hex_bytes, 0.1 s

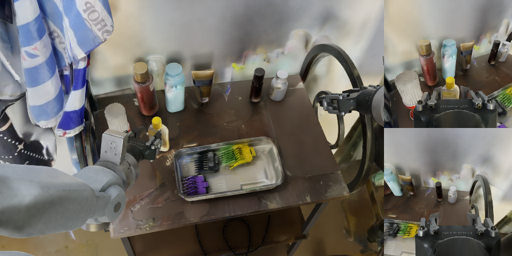R 294 696 540, -20 72 67, 96 0 28, 58. L -96 816 531, 24 54 81, 96 -1 -28, 40. Camera 957, 0 84 55, 100 0 0

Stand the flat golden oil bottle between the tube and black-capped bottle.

8008008008008008006C67FE80A8478008008009E1
